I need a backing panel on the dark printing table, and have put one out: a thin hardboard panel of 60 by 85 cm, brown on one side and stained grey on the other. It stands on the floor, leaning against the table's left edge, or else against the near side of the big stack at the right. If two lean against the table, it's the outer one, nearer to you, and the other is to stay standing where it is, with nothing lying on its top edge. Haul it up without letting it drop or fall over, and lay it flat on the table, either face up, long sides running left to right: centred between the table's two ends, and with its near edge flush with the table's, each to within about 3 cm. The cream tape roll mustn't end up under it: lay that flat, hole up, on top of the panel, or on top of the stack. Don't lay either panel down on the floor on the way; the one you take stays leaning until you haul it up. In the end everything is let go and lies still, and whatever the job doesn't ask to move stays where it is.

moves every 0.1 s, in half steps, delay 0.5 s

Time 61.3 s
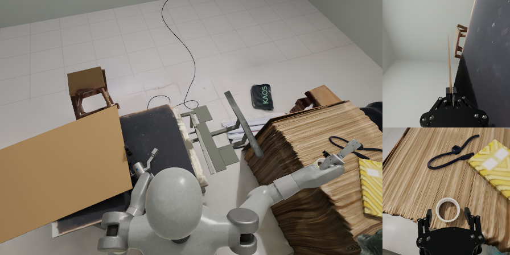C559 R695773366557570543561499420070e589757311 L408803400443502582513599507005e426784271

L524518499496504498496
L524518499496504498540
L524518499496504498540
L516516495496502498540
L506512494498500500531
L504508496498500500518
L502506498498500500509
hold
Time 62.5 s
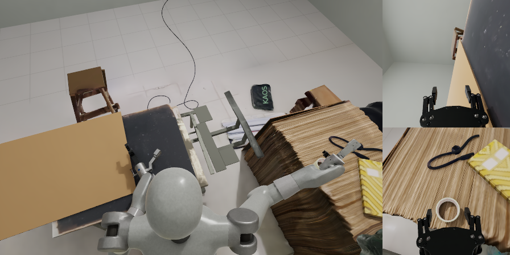C559 R695773366557570543561499420070e589757311 L412805400445504583514599505063e427784271

L522494507
L529492511
L529494511
L522494509
L513454509503506488476
L505414512507512478476
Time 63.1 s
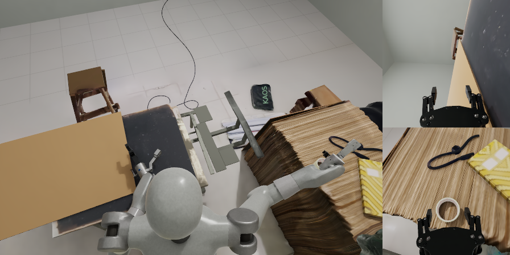C559 R695773366557570543561499420070e589757311 L414805401444503583513599505063e427784272

L484394507513516475463
L468404502515518475476
L452410499517516475467
L450412499517516475478
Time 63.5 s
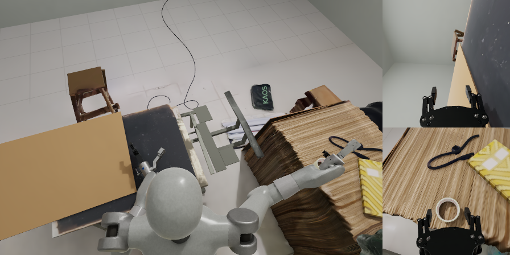C559 R695773366557570543561499420070e589757311 L419802402446506584517598504056e427784273

L468448498509510487490
L484482497
hold
hold
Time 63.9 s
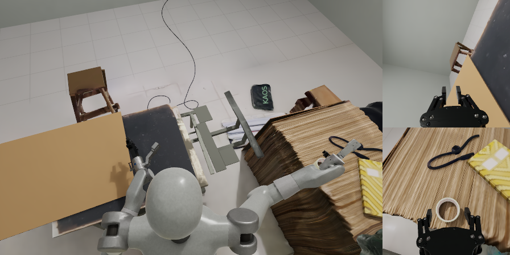C559 R695773366557570543561499420070e589757311 L414782404459507591537592510011e418782269

hold
L486504501498496498500e500500502
L450520501496490496500e494498502
L400538497492482492500e486496503
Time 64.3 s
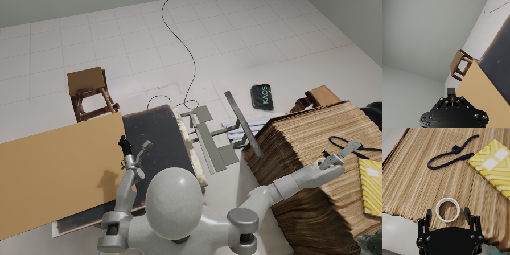C559 R695773366557570543561499420070e589757311 L410776403463505593543590512000e413780266

L347552488487472489500e478492505
L304562474485464483500e474490505
L271564452485456479500e470488508
L250558427489450475500e466484508
L240548402496444468500e462482508
